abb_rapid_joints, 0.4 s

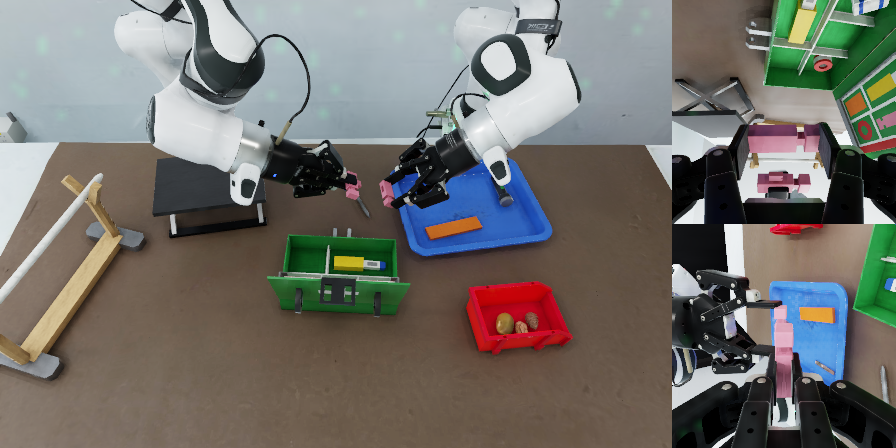R joints 0 4 24 -120 72 123 -22, 486 9 240, -8 87 -48, 4 -48 -88, 13. L joints -32 -8 6 -134 -65 134 -74, 482 96 206, 11 -76 -64, 99 13 2, 55. Camera 1034 -25 847, -60 1 -80, 1 100 1
T_ROB_R: MoveAbsJ [0.1,3.6,24.2,-119.8,71.7,123.4,-22.4], vmax, fine, tool0;
T_ROB_R: g_MoveTo 13.0;
T_ROB_L: MoveAbsJ [-32.4,-8.4,5.8,-134.0,-65.1,133.5,-74.1], vmax, fine, tool0;
T_ROB_L: g_MoveTo 55.4;

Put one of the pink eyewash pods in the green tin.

T_ROB_R: MoveAbsJ [-0.5,2.4,23.5,-119.9,69.5,121.5,-21.2], vmax, fine, tool0;
T_ROB_R: g_MoveTo 0.0;
T_ROB_L: MoveAbsJ [-32.2,-7.7,5.8,-133.8,-63.7,132.9,-74.1], vmax, fine, tool0;
T_ROB_L: g_MoveTo 15.3;
